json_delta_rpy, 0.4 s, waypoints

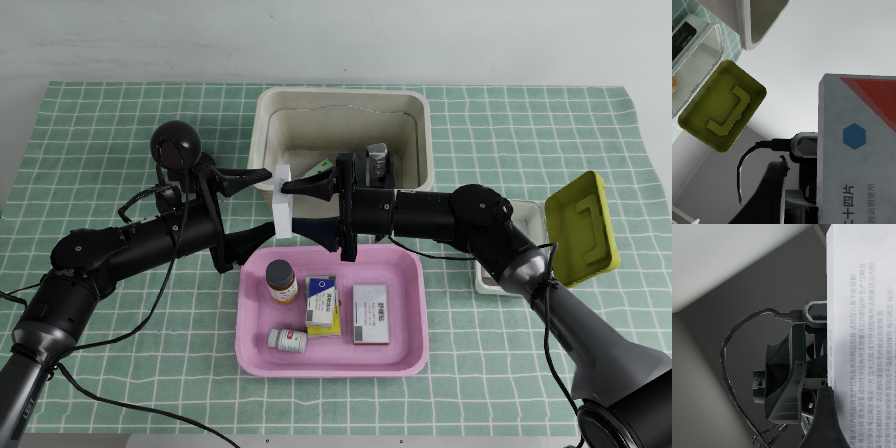R 309 54 329, 14 98 -14, -50 -5 -87, 48. L 322 93 314, 51 -82 -25, 51 5 86, 74. Camera 5 -3 862, 46 0 -89, 0 -100 0

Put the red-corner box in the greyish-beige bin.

{"right": {"grip": 0.42}, "left": {"position": {"x": 15.6, "y": -16.3, "z": -6.5}, "rotation": {"roll": -0.5, "pitch": -0.3, "yaw": 1.1}, "grip": 0.73}}
